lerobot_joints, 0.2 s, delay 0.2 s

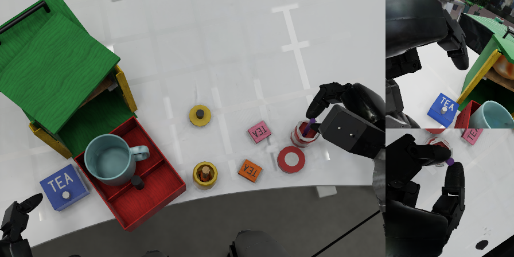R joints -3 -36 -3 -2 -14 23 23, 295 -200 103, 3 71 -71, 99 -9 -4, 8, tips -7 80 126, -3 96 125, -47 46 60. L joints 45 40 20 -44 3 18 8, 201 233 180, 47 -49 -74, -88 -32 -35, 88, tips -6 -31 128, -7 -136 135, -43 -44 60. Camera 124 45 951, 23 -5 -97, -20 -98 0
{"right_j1.pos": -3.4, "right_j2.pos": -36.4, "right_j3.pos": -2.8, "right_j4.pos": -2.4, "right_j5.pos": -14.1, "right_j6.pos": 23.0, "right_j7.pos": 22.8, "right_grip.pos": 8, "right_thumb_x.pos": -7.0, "right_thumb_y.pos": 80.0, "right_thumb_z.pos": 125.9, "right_index_x.pos": -3.4, "right_index_y.pos": 95.8, "right_index_z.pos": 125.1, "right_middle_x.pos": -46.5, "right_middle_y.pos": 45.6, "right_middle_z.pos": 60.5, "left_j1.pos": 44.7, "left_j2.pos": 39.7, "left_j3.pos": 20.3, "left_j4.pos": -44.2, "left_j5.pos": 3.5, "left_j6.pos": 18.5, "left_j7.pos": 8.5, "left_grip.pos": 94, "left_thumb_x.pos": -6.3, "left_thumb_y.pos": -31.4, "left_thumb_z.pos": 127.8, "left_index_x.pos": -6.8, "left_index_y.pos": -135.9, "left_index_z.pos": 135.4, "left_middle_x.pos": -43.1, "left_middle_y.pos": -43.6, "left_middle_z.pos": 59.7}

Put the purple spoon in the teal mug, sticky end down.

{"right_j1.pos": -5.0, "right_j2.pos": -40.1, "right_j3.pos": -6.2, "right_j4.pos": -12.2, "right_j5.pos": -12.9, "right_j6.pos": 32.1, "right_j7.pos": 28.3, "right_grip.pos": 0, "right_thumb_x.pos": -7.1, "right_thumb_y.pos": 79.5, "right_thumb_z.pos": 126.0, "right_index_x.pos": -3.6, "right_index_y.pos": 96.5, "right_index_z.pos": 125.3, "right_middle_x.pos": -46.5, "right_middle_y.pos": 45.6, "right_middle_z.pos": 60.4, "left_j1.pos": 44.7, "left_j2.pos": 39.7, "left_j3.pos": 20.3, "left_j4.pos": -44.2, "left_j5.pos": 3.5, "left_j6.pos": 18.5, "left_j7.pos": 8.4, "left_grip.pos": 100, "left_thumb_x.pos": -6.1, "left_thumb_y.pos": -32.1, "left_thumb_z.pos": 127.9, "left_index_x.pos": -6.7, "left_index_y.pos": -135.3, "left_index_z.pos": 135.5, "left_middle_x.pos": -43.1, "left_middle_y.pos": -43.6, "left_middle_z.pos": 59.6}
